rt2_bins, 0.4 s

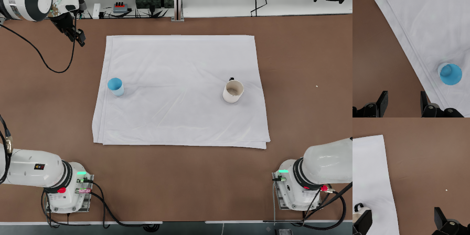R 589 -556 446, 3 -1 -100, -14 -99 1, 89. L 543 449 306, 5 0 -100, -51 -86 -3, 50. Camera -110 17 1029, 37 1 -93, -1 -100 -1

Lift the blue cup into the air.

0 128 128 128 128 128 128 0 108 111 89 129 133 95 112
